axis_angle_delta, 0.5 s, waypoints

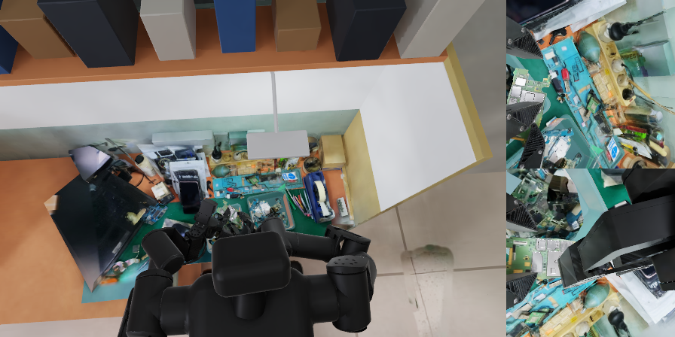R 272 39 101, 63 30 -72, 73 -54 42, 51. L 310 102 149, 61 -29 -73, -45 -89 -2, 56. Camera 52 -16 1270, 34 -1 -94, -6 -100 -1

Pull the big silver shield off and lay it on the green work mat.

right position: 0.9 -0.9 0.5; rotation: -0.52 -0.54 0.66 7.6; gripper: 4.4
left position: -0.7 -1.8 -0.8; rotation: 0.39 0.82 -0.42 7.6; gripper: 4.4
